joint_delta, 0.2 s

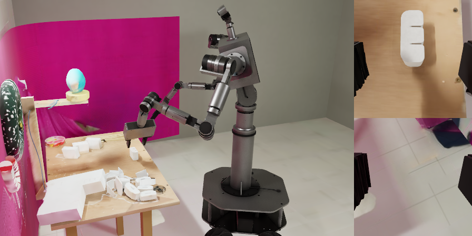R joints 119 -90 -60 -78 12 53 -9, 656 -389 -59, 60 3 -80, 2 -100 -2, 72. L joints 64 62 -106 -95 -61 82 43, 589 451 102, 28 -50 -82, -87 -49 0, 72. Base. Camera 185 2079 843, 11 -93 -34, -99 -12 0

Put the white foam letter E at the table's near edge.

L509485482485483516496499 B500500500
